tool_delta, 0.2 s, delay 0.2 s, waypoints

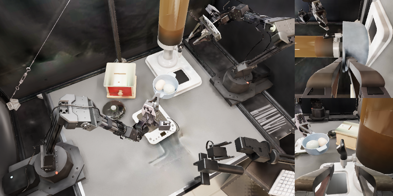R 222 744 821, -83 42 -37, -40 1 92, 37. L 53 838 561, 47 -1 88, 1 100 1, 4. Camera 977, 0 84 55, 100 -1 0

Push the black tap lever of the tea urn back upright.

R500499501501499499499 L500506433498501501496
